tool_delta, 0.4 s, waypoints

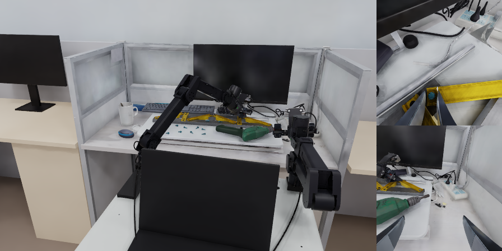R 459 482 1133, 21 11 97, 98 -11 -19, 88. L 315 561 1471, 59 62 52, 67 0 -74, 17. Camera 593, 0 39 92, 100 -1 0

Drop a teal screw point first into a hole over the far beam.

R500500500 L507496486502493508499
